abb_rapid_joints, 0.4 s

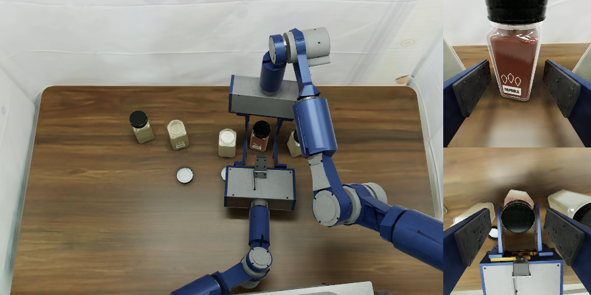R joints -49 122 105 -60 -32 103 18, 469 -97 113, -8 2 -100, -22 -98 0, 61. L joints -81 -128 140 -39 113 54 -103, 454 -95 43, 93 -15 -35, -16 -99 0, 60. Camera 64 37 1205, 32 -3 -95, -10 -99 0
T_ROB_R: MoveAbsJ [-48.5,122.0,104.9,-59.8,-32.5,102.9,17.6], vmax, fine, tool0;
T_ROB_R: g_MoveTo 61.3;
T_ROB_L: MoveAbsJ [-80.9,-127.8,140.2,-39.5,113.2,54.2,-102.9], vmax, fine, tool0;
T_ROB_L: g_MoveTo 60.4;

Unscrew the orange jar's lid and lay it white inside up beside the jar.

T_ROB_R: MoveAbsJ [-49.1,121.8,104.9,-59.4,-32.3,102.0,17.8], vmax, fine, tool0;
T_ROB_R: g_MoveTo 18.4;
T_ROB_L: MoveAbsJ [-83.5,-128.2,139.4,-36.0,113.8,54.5,-105.5], vmax, fine, tool0;
T_ROB_L: g_MoveTo 18.3;
